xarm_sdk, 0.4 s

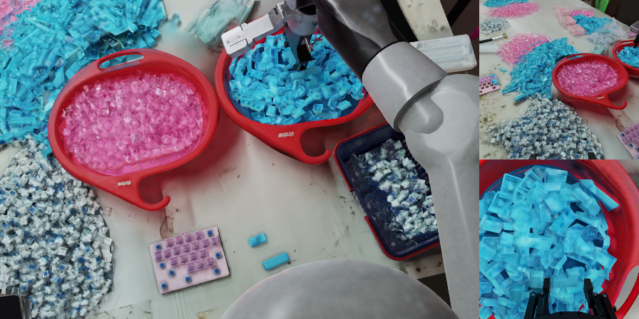R 604 -166 108, 7 1 -100, 99 12 7, 45. L 248 435 269, 74 -30 -60, -36 -93 2, 69. Camera 130 48 1072, 28 -6 -96, -22 -98 0
right.set_servo_cartesian([604.2, -166.3, 107.8, 176.0, -0.2, 96.8])
right.set_gripper_position(548)
left.set_servo_cartesian([247.8, 435.4, 268.6, 178.2, -53.3, -19.7])
left.set_gripper_position(850)

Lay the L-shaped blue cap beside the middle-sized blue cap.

right.set_servo_cartesian([604.8, -166.0, 101.8, 176.0, 0.2, 96.8])
right.set_gripper_position(490)
